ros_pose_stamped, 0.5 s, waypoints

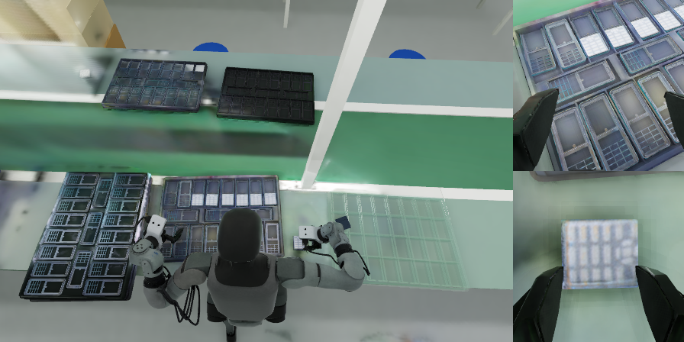R 171 -224 29, -4 48 -88, 100 1 -4, 51. L 154 282 168, 76 -29 -59, -35 -94 0, 82. Camera -168 -34 1167, 50 2 -87, 7 -100 2
right_pose: {position: {x: 0.1711, y: -0.2242, z: 0.0291}, orientation: {x: -0.685, y: -0.686, z: -0.159, w: 0.189}}
right_gripper: {position: 0.0511}
left_pose: {position: {x: 0.1540, y: 0.2824, z: 0.1679}, orientation: {x: 0.876, y: -0.157, z: 0.448, w: 0.083}}
left_gripper: {position: 0.0818}

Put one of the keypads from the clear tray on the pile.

right_pose: {position: {x: 0.1723, y: -0.2231, z: 0.0249}, orientation: {x: -0.685, y: -0.686, z: -0.159, w: 0.186}}
right_gripper: {position: 0.0452}
left_pose: {position: {x: 0.1540, y: 0.2827, z: 0.1680}, orientation: {x: 0.876, y: -0.157, z: 0.448, w: 0.082}}
